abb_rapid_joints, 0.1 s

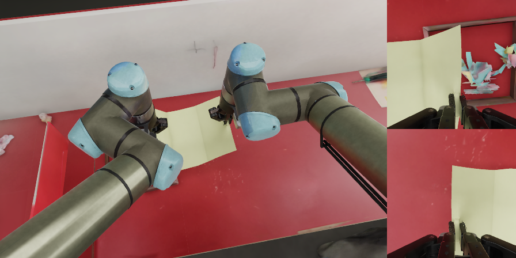R joints 91 -85 114 -126 -90 -3, 510 -181 151, 12 0 -99, -8 100 -1, 9. L joints 47 -81 108 -123 -85 -40, 498 70 152, 12 1 -99, 3 100 1, 9. Camera 112 -5 859, 47 -8 -88, -17 -99 0
T_ROB_R: MoveAbsJ [90.6,-85.1,113.6,-126.0,-90.2,-3.2], vmax, fine, tool0;
T_ROB_R: g_MoveTo 8.6;
T_ROB_L: MoveAbsJ [47.2,-81.1,108.5,-122.8,-85.3,-39.9], vmax, fine, tool0;
T_ROB_L: g_MoveTo 8.6;

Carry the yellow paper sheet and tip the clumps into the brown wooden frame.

T_ROB_R: MoveAbsJ [88.8,-85.5,114.9,-126.0,-90.0,-5.2], vmax, fine, tool0;
T_ROB_R: g_MoveTo 0.0;
T_ROB_L: MoveAbsJ [46.1,-80.1,108.1,-122.7,-85.9,-40.7], vmax, fine, tool0;
T_ROB_L: g_MoveTo 0.4;
